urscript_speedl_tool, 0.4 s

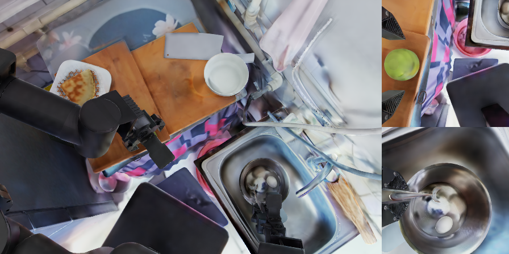R 264 1201 -67, 1 94 34, 100 0 -2, 15. L -133 906 157, 0 100 0, -78 0 -63, 79. Camera 966, 0 98 20, 100 0 0

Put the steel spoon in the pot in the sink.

speedl(in_tool([0.000, -0.001, 0.001, -0.01, 0.01, 0.02]), a=5) # right
rq_move(156) # right
speedl(in_tool([0.001, 0.000, 0.001, 0.00, 0.00, 0.00]), a=5) # left
rq_move(156) # left
